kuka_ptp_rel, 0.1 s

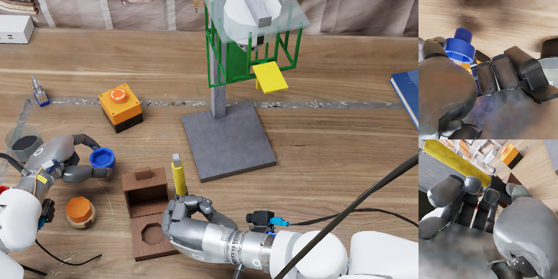R joints 1 -55 -105 -122 -139 -3 7, 432 83 129, 92 35 -18, 34 -94 -6, 18, tips -44 -146 236, -46 -177 238, -11 -127 172, 11 -127 167, 23 -134 139. L joints 67 34 6 -104 28 15 -7, 554 273 60, 28 -42 -86, 84 54 1, 47, tips -77 137 221, -77 198 222, -32 148 127, -13 150 125, 2 166 111. Camera -5 -6 892, 60 6 -80, 7 -100 -2

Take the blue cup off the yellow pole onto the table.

R: GRIP(0.0)
L: PTP_REL {A1 -0.13, A2 -0.13, A3 0.24, A4 0.75, A5 0.04, A6 -0.51, A7 0.42}
L: GRIP(27.7)
